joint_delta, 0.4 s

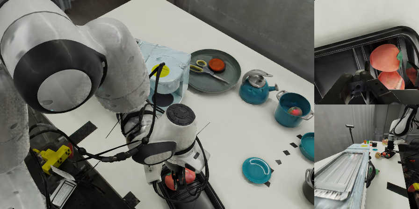R joints -9 15 -7 -154 11 170 9, 386 -125 56, 1 0 -100, 56 83 1, 60. Camera 29 -393 982, 45 44 -78, 70 -72 0

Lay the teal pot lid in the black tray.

R492518485600466410432499
